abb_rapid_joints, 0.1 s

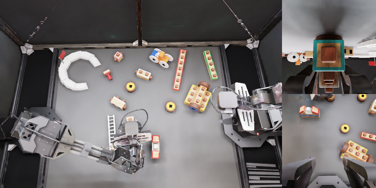R joints 3 -47 39 -3 72 4, 3 -274 237, 1 46 -89, 100 0 1, 51. L joints -20 38 -1 49 90 -134, 17 47 51, 85 9 -52, -10 99 0, 31. Camera -146 0 925, 31 0 -95, -3 -100 -1
T_ROB_R: MoveAbsJ [3.4,-47.1,39.0,-3.4,72.3,3.7], vmax, fine, tool0;
T_ROB_R: g_MoveTo 50.7;
T_ROB_L: MoveAbsJ [-20.2,38.1,-0.8,48.9,90.2,-134.5], vmax, fine, tool0;
T_ROB_L: g_MoveTo 30.9;

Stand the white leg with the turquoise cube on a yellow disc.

T_ROB_R: MoveAbsJ [0.2,-42.1,39.8,-4.8,64.6,4.5], vmax, fine, tool0;
T_ROB_R: g_MoveTo 51.9;
T_ROB_L: MoveAbsJ [-20.4,38.3,-0.8,48.3,90.0,-134.4], vmax, fine, tool0;
T_ROB_L: g_MoveTo 51.1;
